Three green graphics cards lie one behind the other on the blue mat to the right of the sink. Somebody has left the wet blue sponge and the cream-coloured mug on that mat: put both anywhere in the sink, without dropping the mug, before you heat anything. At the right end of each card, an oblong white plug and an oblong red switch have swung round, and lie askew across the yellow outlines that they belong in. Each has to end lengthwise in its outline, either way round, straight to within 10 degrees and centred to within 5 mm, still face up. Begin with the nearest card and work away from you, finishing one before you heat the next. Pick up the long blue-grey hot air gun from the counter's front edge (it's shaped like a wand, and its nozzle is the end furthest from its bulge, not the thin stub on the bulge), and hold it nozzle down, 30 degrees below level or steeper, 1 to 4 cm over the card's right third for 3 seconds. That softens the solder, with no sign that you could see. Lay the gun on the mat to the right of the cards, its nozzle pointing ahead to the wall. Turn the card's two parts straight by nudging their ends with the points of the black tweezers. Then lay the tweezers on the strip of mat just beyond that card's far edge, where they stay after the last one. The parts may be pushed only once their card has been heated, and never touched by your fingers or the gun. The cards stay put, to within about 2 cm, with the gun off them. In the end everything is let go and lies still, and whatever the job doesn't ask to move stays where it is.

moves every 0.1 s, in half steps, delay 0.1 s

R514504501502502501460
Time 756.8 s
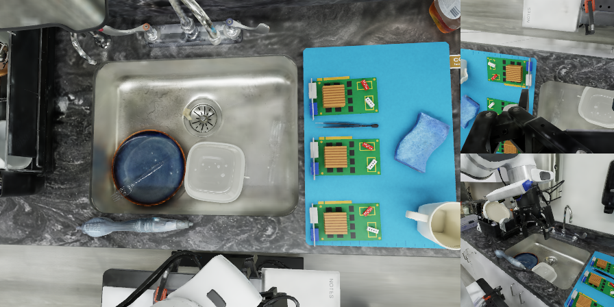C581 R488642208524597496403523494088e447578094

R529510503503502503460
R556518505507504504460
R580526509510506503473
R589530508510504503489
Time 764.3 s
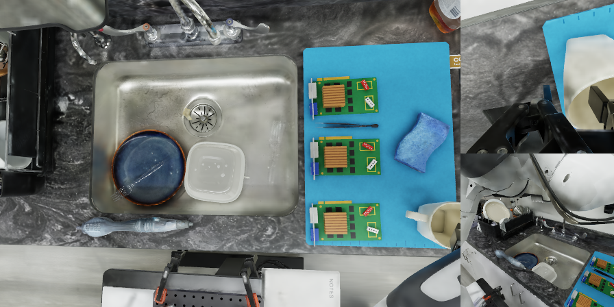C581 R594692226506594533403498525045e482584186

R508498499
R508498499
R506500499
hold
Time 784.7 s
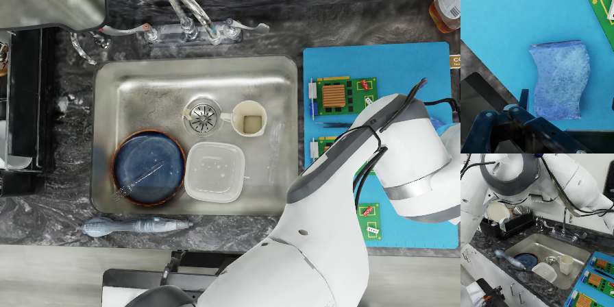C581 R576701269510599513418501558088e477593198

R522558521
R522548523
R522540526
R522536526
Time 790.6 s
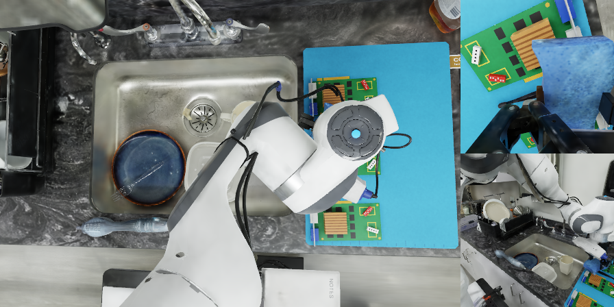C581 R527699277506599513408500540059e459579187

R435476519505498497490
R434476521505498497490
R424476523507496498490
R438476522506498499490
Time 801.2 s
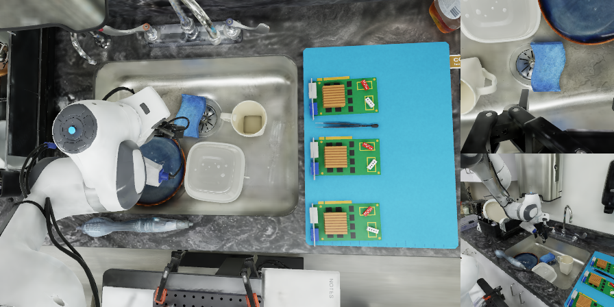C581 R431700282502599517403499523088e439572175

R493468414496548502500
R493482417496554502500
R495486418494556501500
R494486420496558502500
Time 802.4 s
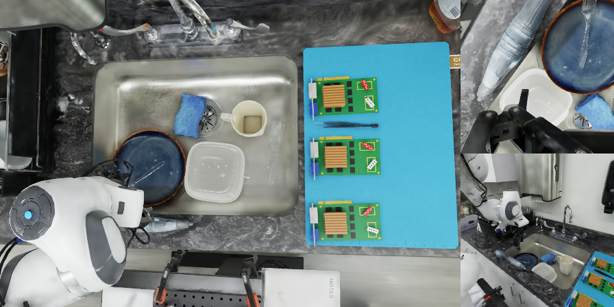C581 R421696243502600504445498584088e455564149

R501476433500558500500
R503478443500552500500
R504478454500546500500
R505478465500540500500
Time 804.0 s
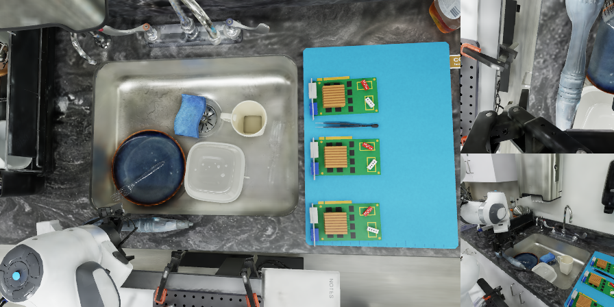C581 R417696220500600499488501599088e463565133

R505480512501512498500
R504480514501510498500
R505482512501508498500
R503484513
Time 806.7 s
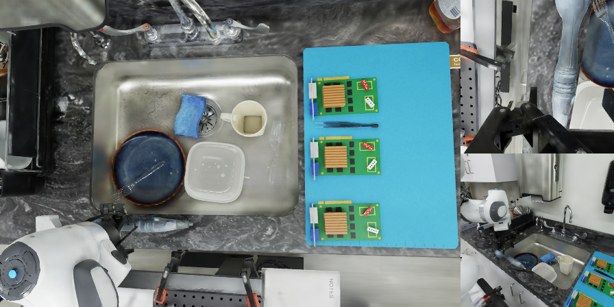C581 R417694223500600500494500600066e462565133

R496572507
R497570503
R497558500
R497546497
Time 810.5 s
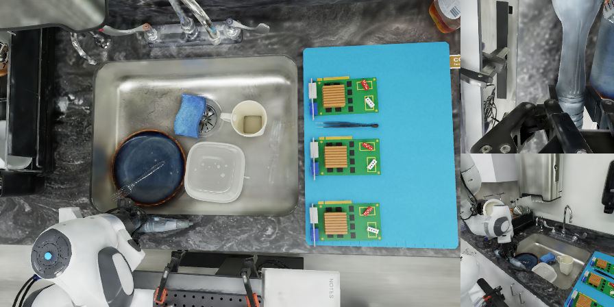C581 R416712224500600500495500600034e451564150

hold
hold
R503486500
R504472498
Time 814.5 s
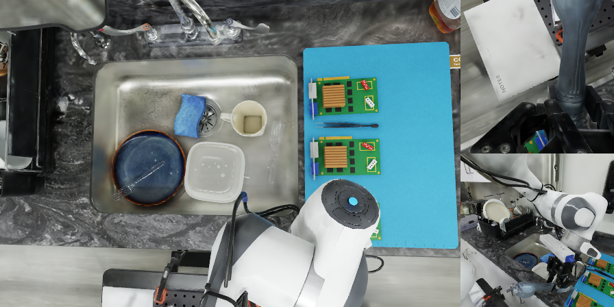C581 R507686205483588455410504543034e469566144

R610488511484474494490
R620486508483470496490
R602488511484480494490
R607486508482478493490
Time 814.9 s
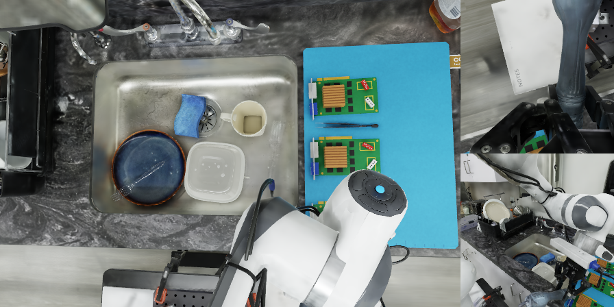C581 R517685203486585450405502530034e465566154

R614486506481476495490
R626484505481470498490
R603486507484478494490
R599492509484480494490
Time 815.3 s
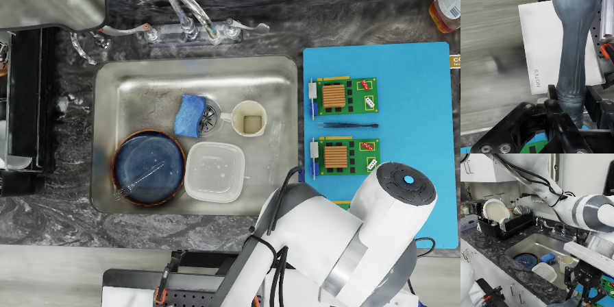C581 R529684201490583445402500518034e462568165

R591496513484480494490
R587498514485480496490
R584498515485482496490
R570500516487486494490
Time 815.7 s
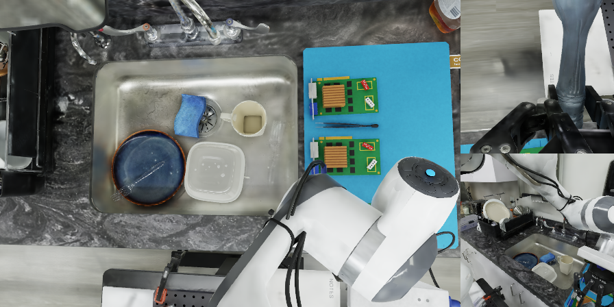C581 R538683200493580441400498509034e462571173

R561506517488488493490
R554510519491490492490
R552514519491490492490
R552514519492492491490
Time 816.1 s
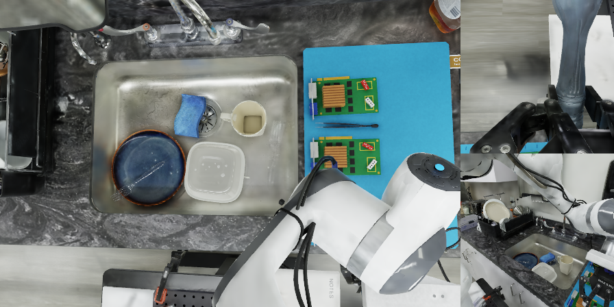C581 R542684199494578438400496504034e462573177

R553516520492492491490
R549518522495492491490
R545522524496494489490
R541520523496494489490
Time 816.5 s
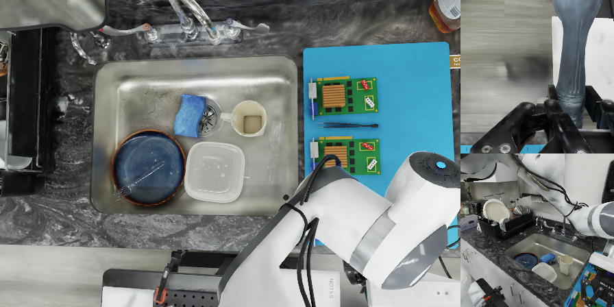C581 R544685199495578437400495502034e462575180

R539516522496496489490
R539512522496496489490
R537510521496496489490
R539508522496496489490
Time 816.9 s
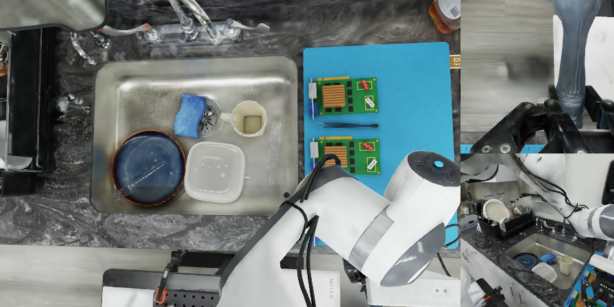C581 R544687199495577437400496502034e462575181

R538508523496496489490
R532508518495496491490
R522508511495496493490
R513508503495498496490
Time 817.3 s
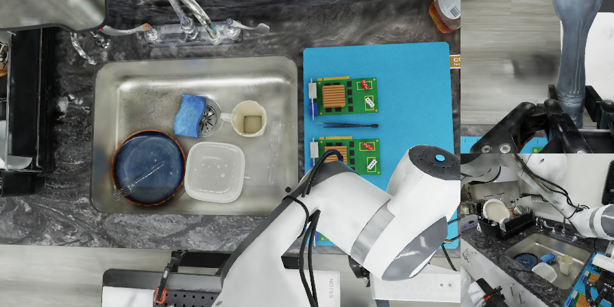C581 R548687201499578437400499501034e462577183

R507506498
R501502496
R498498496
R497496497
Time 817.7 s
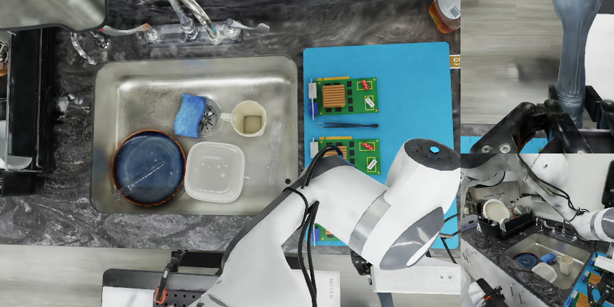C581 R550688202501576435400501500034e462579187

R496494499
R496496499
R494496501
R493496499
R493496499
R493496499
R493496499
R494498498
R493500496
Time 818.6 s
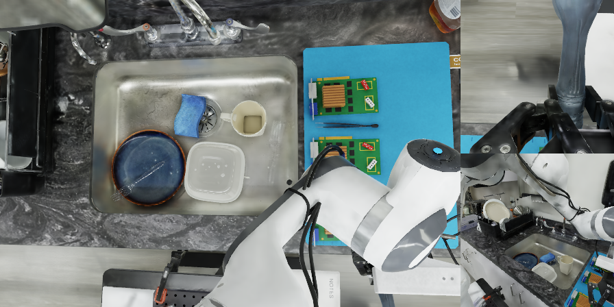C581 R550688202500577436400501500034e462578186

R494502495
R495502493
R497502495
hold
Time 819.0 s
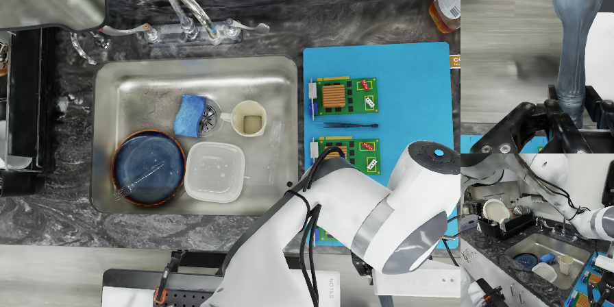C581 R549688202500577436400500500034e462578185

hold
hold
hold
hold
hold
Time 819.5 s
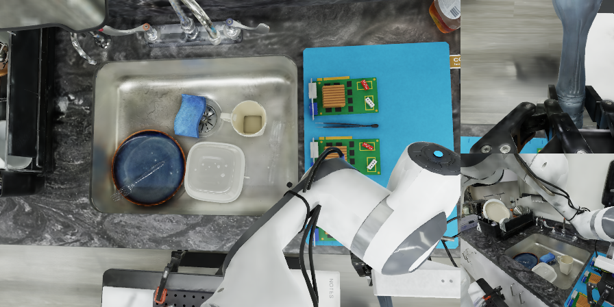C581 R549688201499577436400500500034e462578185

hold
hold
hold
hold
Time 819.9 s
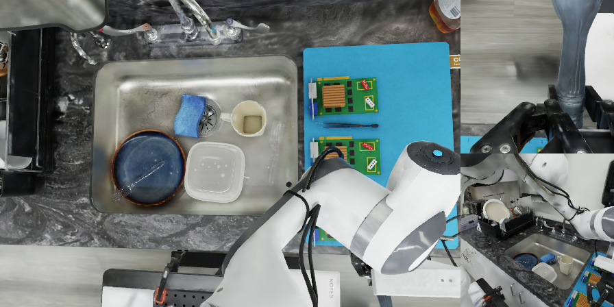C581 R549688202500577436400500500034e462578185

hold
hold
hold
hold
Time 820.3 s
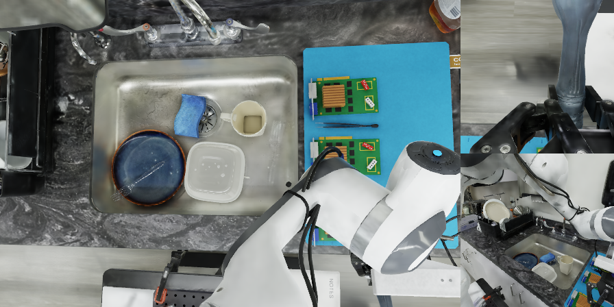C581 R549688202500577436400500500034e462578185

hold
hold
hold
hold
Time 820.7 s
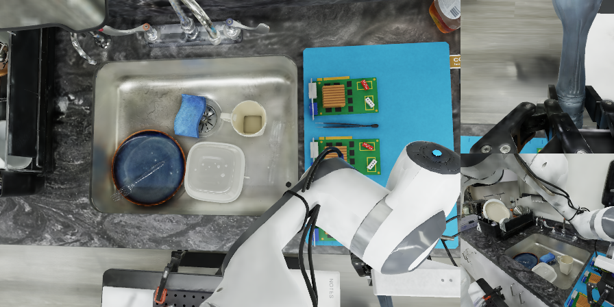C581 R549688201500577436400500500034e462578185

hold
hold
hold
hold
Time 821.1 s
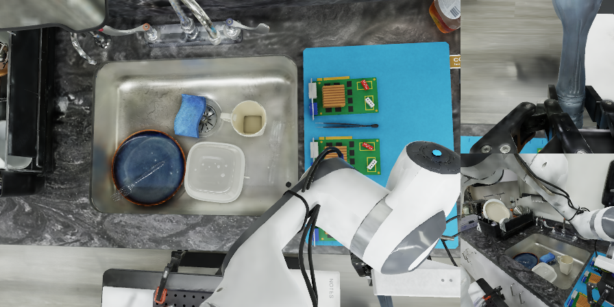C581 R549688201500577436400500500034e462578185

hold
hold
hold
hold
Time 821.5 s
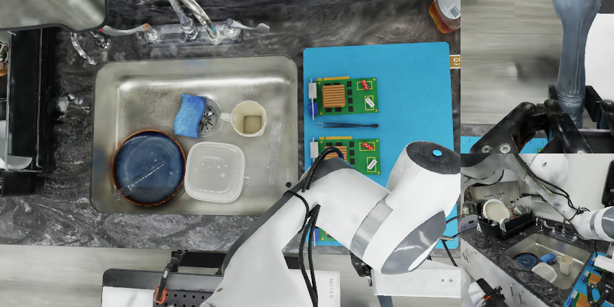C581 R549688201500577436400500500034e462578185

hold
hold
hold
hold
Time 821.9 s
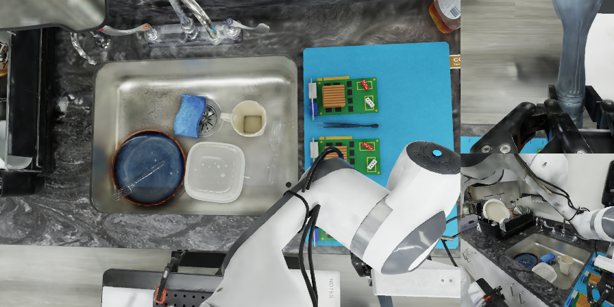C581 R549688201500577436400500500034e462578185

hold
hold
hold
hold
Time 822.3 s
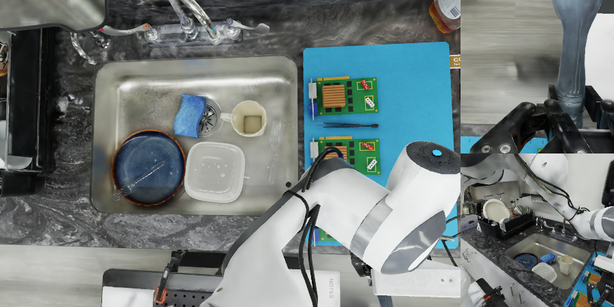C581 R549688201500577436400500500034e462578185

R507500514504500501490
R512498526507500501490
R525496554517500501490
R536496576527500502490
R538502583529500503490
R543510590533500504490
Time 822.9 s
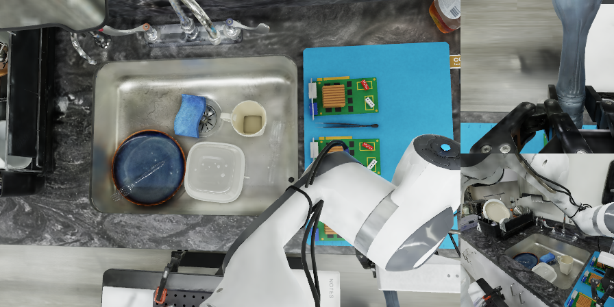C581 R552686207501580441400502501034e463578185

R546518592533498507490
R551524599535496505490
R542526578526496506490
R546534579523496503490
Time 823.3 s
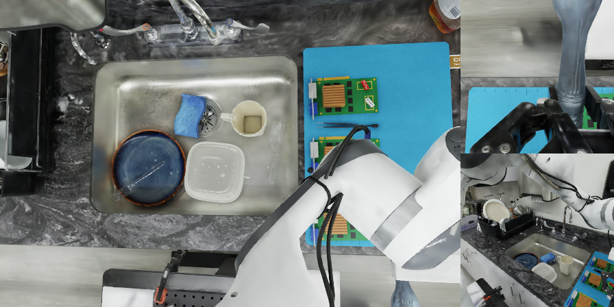C581 R557685219501589455400502502034e466578185

R548546583523496503490
R556556595526496503490
R550554578519494502490
R554558579519494502490
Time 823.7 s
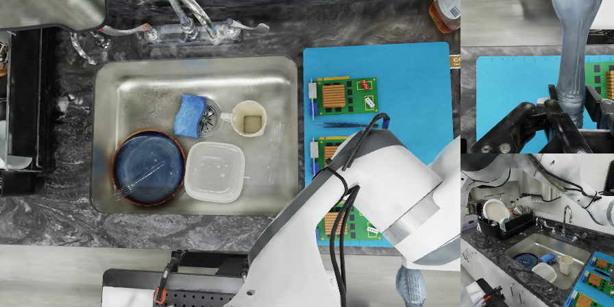C581 R561686230501594467400502503034e469580186

R555562584520494504490
R559564595525494505490
R552560579520494504490
R556562580520494504490
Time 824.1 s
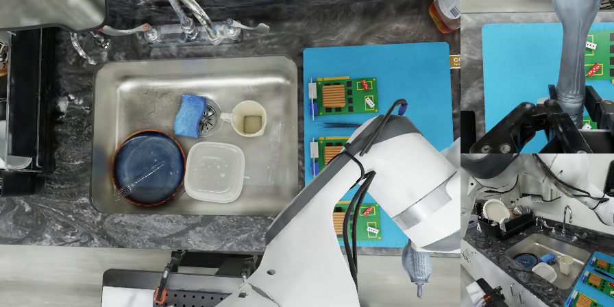C581 R566689240501597477400501502034e472584190

R555566584522494502490
R557568594526494503490
R550564578522494502490
R548574568519496502490
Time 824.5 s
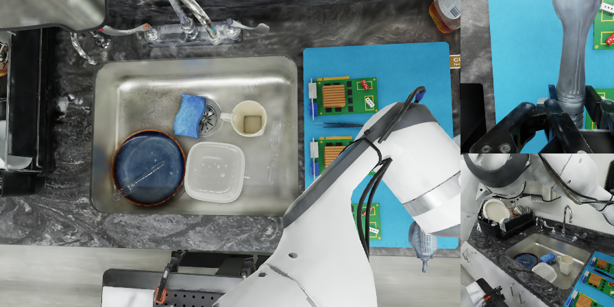C581 R571692251501599487400501502034e477589193

R543578558516496503490
R538582557516496503490
R536580551513494503490
R531570538510494503490
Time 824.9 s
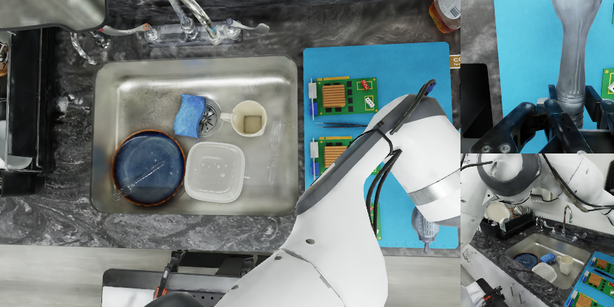C581 R575697258501600494400501503034e480593196

R526568529507494504490
R522566523507496504490
R519566521507496504490
R519566518507496504490
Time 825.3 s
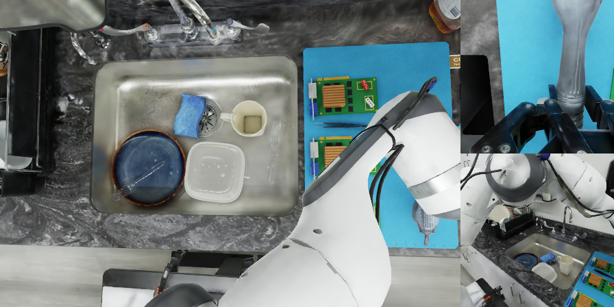C581 R576701261502600496400502502034e482596198

R517566517507494504490
R517566514507494504490
R517564514505496504490
R515562513505496504490
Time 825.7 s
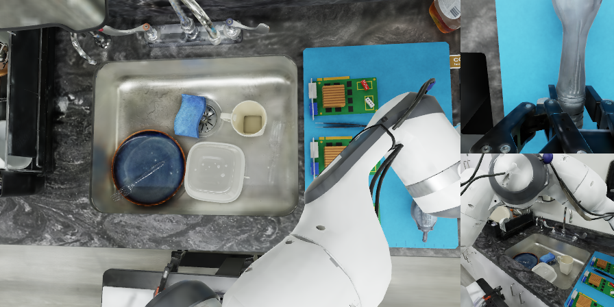C581 R577704262502600498400502502034e483597198

R514556511505496504490
R514552511505496504490
R515550510505496504490
R515548510505496504490
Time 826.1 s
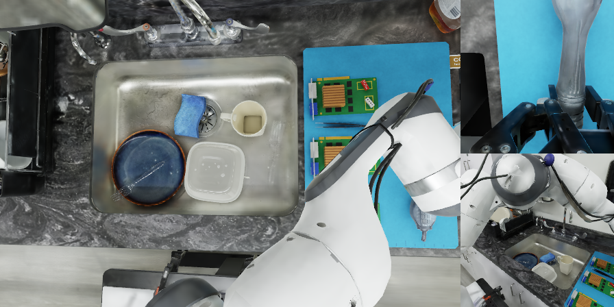C581 R577705262502600497400502502034e484598199

R515548510505496504490
R515544507
R512536505
R506522502
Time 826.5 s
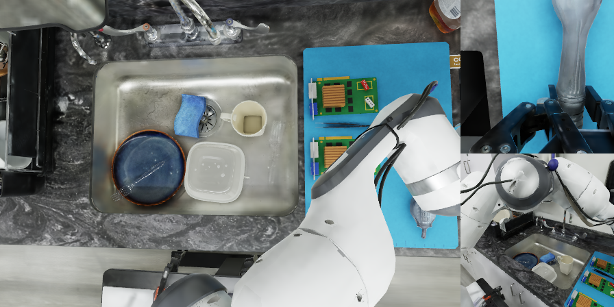C581 R578709263500600499400500501034e485600200

R500506503
R496498502
R494498501
R494498501
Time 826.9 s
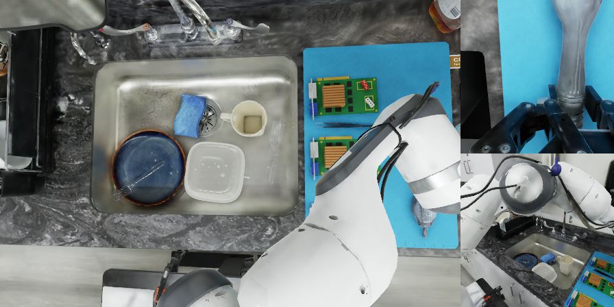C581 R579711263500600499400500500034e486602200

R494498501
R494498501
R494498501
R494498501
R494498501
R494498501
R494498501500500500524
R494498501500500500524
R497498497500502500524
R499498494500502500517
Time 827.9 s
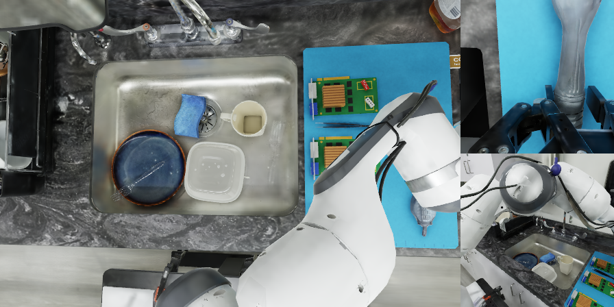C581 R579711264500600499400500499047e486602201

R502498491500502500506
R502498491
R502498491
R502498491
R499500492
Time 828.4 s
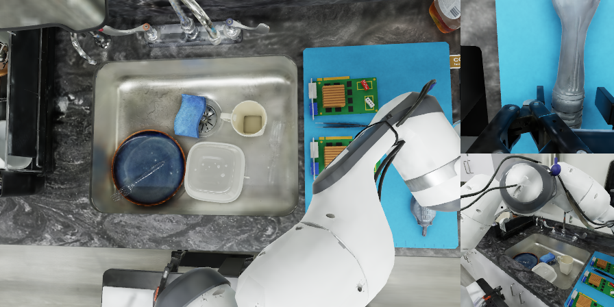C581 R579711264500600500400500499058e486602201

R499500494
R497498497
R496496499
R497496500
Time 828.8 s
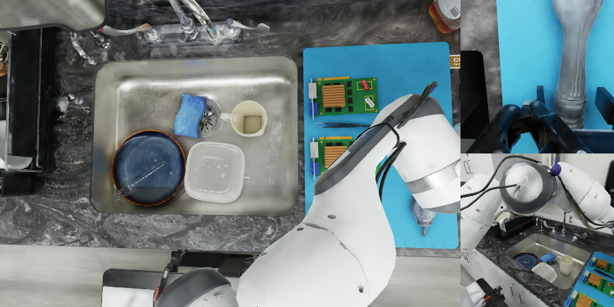C581 R579711263500600499400500500058e486602200

R497496500
hold
hold
hold
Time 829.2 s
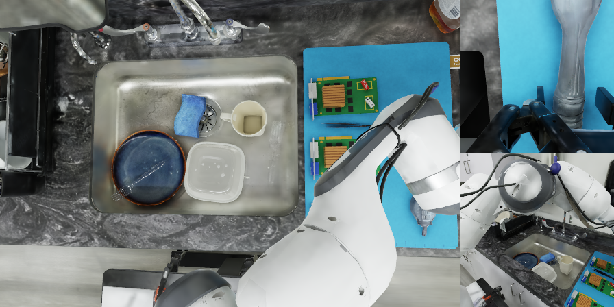C581 R579711263500600500400500500058e486602200

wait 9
R500486500
R500472500
R500440500499502502500
R497412497499504502500
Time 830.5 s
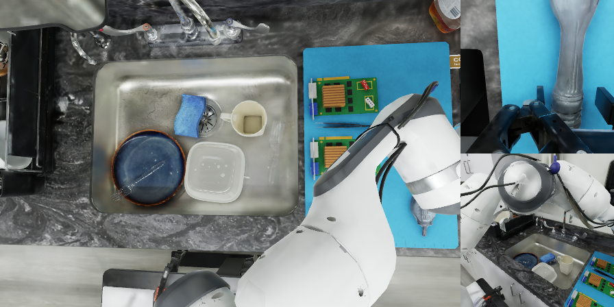C581 R579710263500600500400500500058e486601200

R489406491493514505500
R484410484489522507500
R477440481484532510500
R475470480481540513500
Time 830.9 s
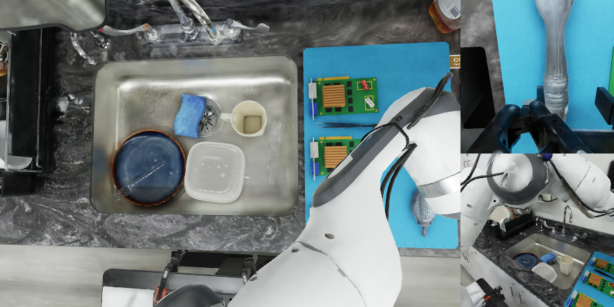C581 R576698263497600501400497508058e484596197

R475492480477544515500
R475502480476546514500
R478506482476546514500
R483508486477548512500
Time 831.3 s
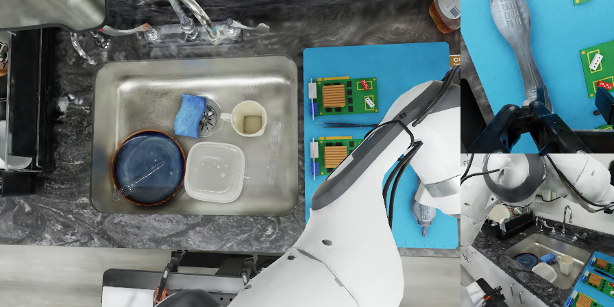C581 R569695261487599496406489531058e484595196

R485512487477548512500
R485514490479548513500
R483514496479550516500
R483514499479550516500
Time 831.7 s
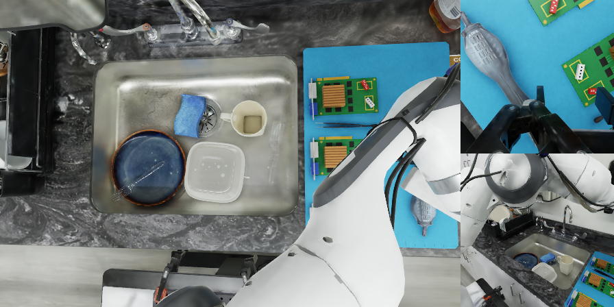C581 R563695258478597491417487555058e484596197

R484512513479550516500
R485512524480550515500
R484512541482548516500
R484514551482548516500
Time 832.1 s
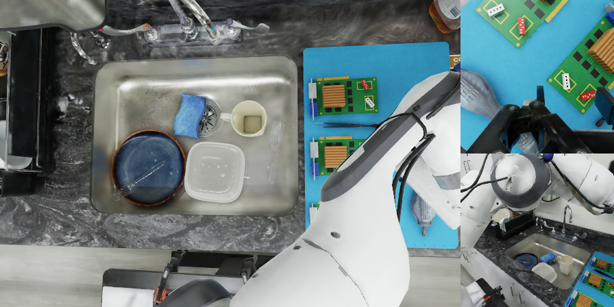C581 R557696259467594490436486576058e486599198

R483516558480548518500
R480518562480548518500
R480520562480548518500
R480520562480548518500
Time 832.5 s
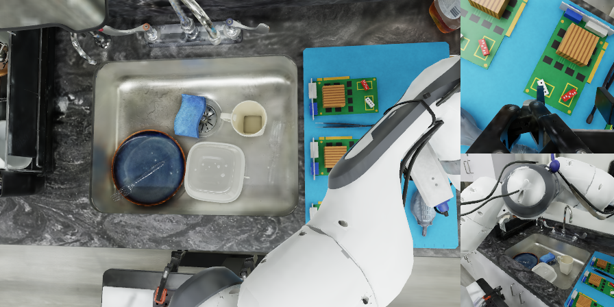C581 R552696266457590493459488591058e490605200

R480518559482544516500
R484516551484540516500
R487514544487532513500
R489514535488526511500
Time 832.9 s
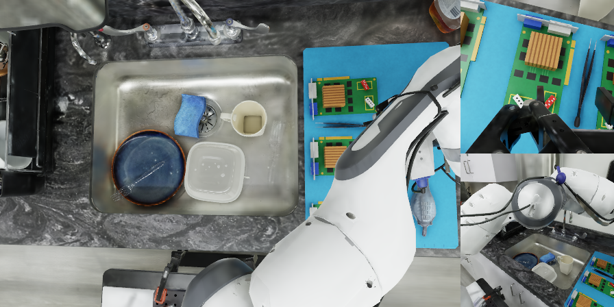C581 R548697274450586497483493598058e493611202

R491512529490520510500
R492512525491518511500
R494512523492516509500
R496512517492512509500
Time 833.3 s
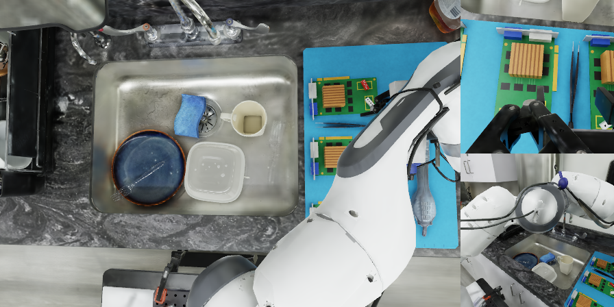C581 R545697278446584500495497600058e494613202

R496512517494512508500
R495512519494512508500
R497512516495508506500
R501512511498504506500
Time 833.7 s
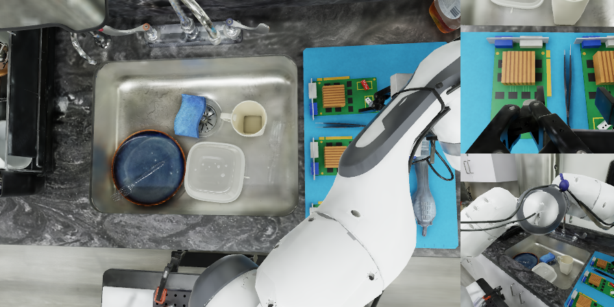C581 R544697280444583502503499600058e495614202

R504514508
R506514505
R506514505
R505512504
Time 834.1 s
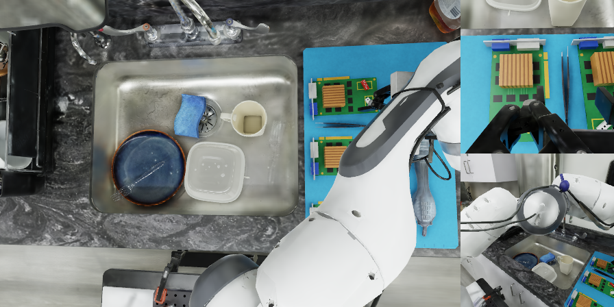C581 R544697281444583503504499600058e495615202

R505510507
R505504509
R505494512
R503486513
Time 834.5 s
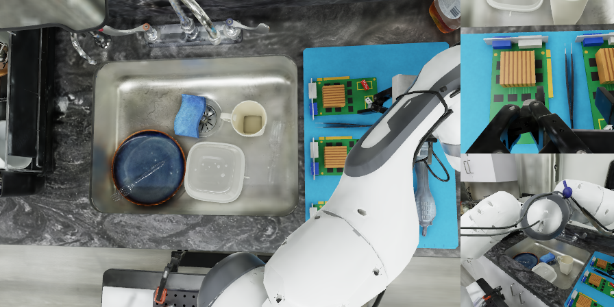C581 R544701280442581502505501600058e497618203

R501484508
R499488504
R498496499
R499500494
